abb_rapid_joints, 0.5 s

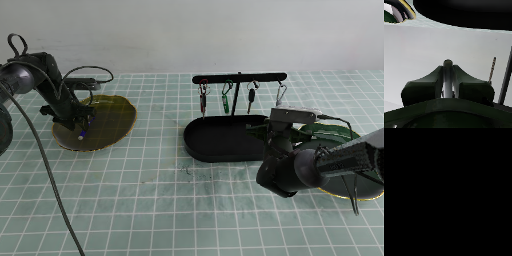R joints 34 116 -49 58 -62 -29, 453 -191 109, 94 -27 -19, 26 96 -10, 13. L joints 7 132 -110 -3 64 13, 496 358 42, 16 -1 -99, 6 100 0, 33. Camera 8 23 527, 70 1 -71, 0 -100 -1
T_ROB_R: MoveAbsJ [34.1,116.3,-48.9,57.7,-62.0,-28.6], vmax, fine, tool0;
T_ROB_R: g_MoveTo 12.6;
T_ROB_L: MoveAbsJ [6.8,132.0,-110.1,-3.4,64.1,12.6], vmax, fine, tool0;
T_ROB_L: g_MoveTo 33.3;

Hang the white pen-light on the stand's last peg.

T_ROB_R: MoveAbsJ [33.3,116.6,-50.0,57.1,-61.3,-29.2], vmax, fine, tool0;
T_ROB_R: g_MoveTo 0.0;
T_ROB_L: g_MoveTo 33.8;
